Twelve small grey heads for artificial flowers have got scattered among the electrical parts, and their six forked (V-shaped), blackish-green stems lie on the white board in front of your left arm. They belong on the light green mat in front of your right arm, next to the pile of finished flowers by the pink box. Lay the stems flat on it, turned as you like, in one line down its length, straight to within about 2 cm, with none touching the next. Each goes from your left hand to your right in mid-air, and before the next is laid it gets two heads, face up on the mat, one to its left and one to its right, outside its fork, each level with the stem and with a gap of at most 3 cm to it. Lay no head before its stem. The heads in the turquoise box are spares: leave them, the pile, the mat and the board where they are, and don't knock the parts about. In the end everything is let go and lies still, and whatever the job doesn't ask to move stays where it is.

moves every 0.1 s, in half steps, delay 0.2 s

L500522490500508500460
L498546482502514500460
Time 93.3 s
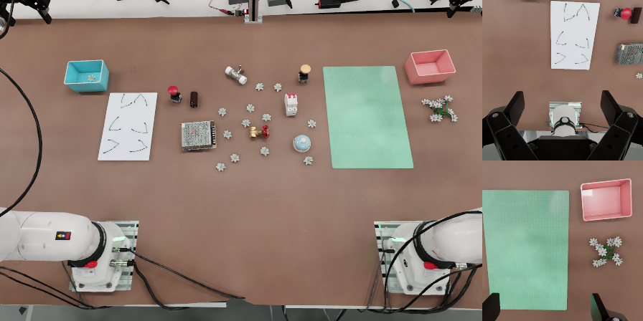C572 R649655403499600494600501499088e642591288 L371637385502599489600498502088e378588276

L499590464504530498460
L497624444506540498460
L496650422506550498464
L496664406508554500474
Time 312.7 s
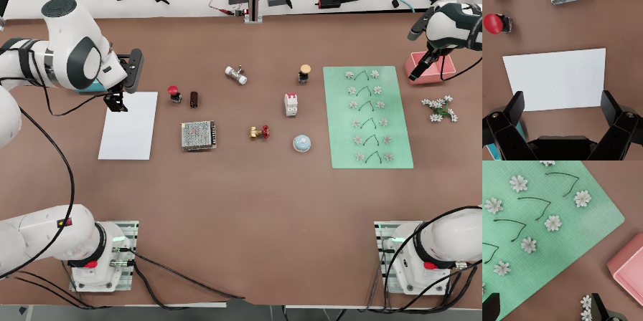C572 R649710399501600499566500575088e642593292 L409697369500600499490499401088e392588257

R502496484
R500498492
R502498494
R502496496
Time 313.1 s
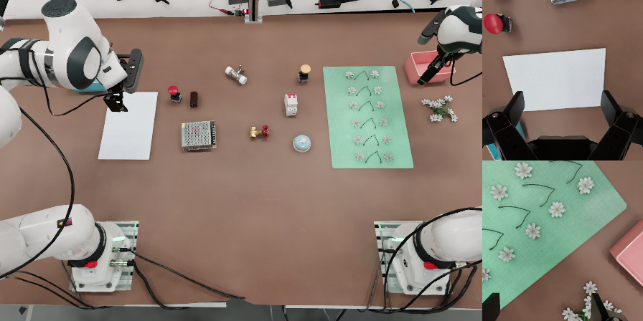C572 R652708394500600499566500575088e643591286 L409697369500600499490499401088e392588257

R502496498
R502494498
R502496498
R502496498
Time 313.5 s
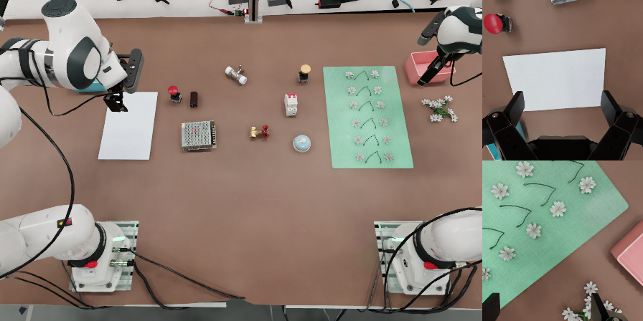C572 R652708394500600499565500576088e643591286 L409697369500600499490499401088e392588257

hold
hold
hold
hold
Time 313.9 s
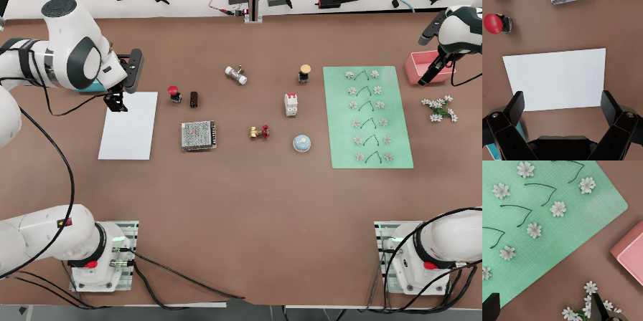C572 R652708393500600500565500576088e643591285 L409697369500600499490499401088e392588257

hold
hold
hold
hold
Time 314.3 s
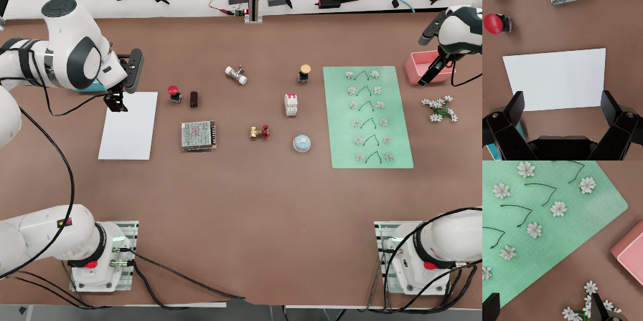C572 R652708393500600500565500576088e643591285 L409697369500600499490499401088e392588257

hold
hold
hold
hold
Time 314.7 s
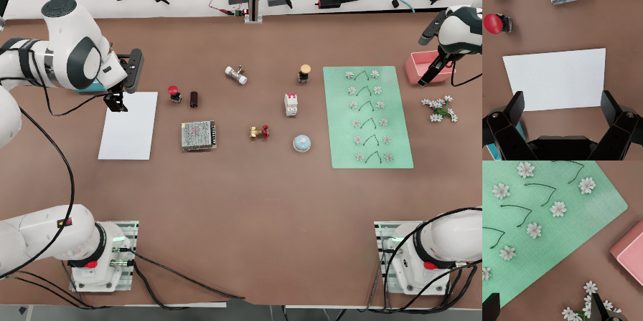C572 R652708393500600500565500576088e643591285 L409697369500600499490499401088e392588257

hold
hold
hold
hold
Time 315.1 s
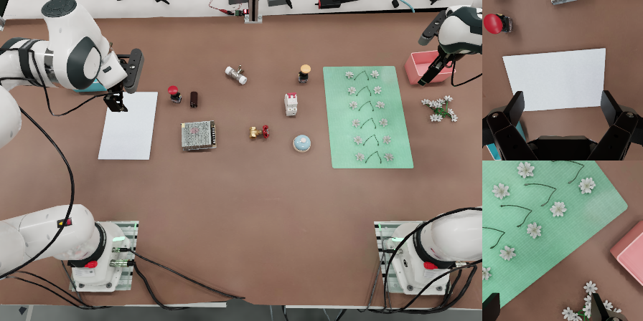C572 R652708393500600500565500576088e643591285 L409697369500600499490499401088e392588257

done
